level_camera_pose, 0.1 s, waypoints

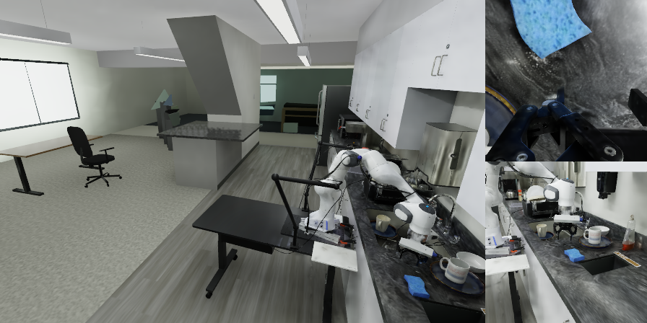R 893 923 1061, 3 99 10, -73 -5 68, 71. Camera 1137, 0 32 95, 100 0 0
R723731515503599510427495568071

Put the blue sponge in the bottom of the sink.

R721729499501600505411499545080
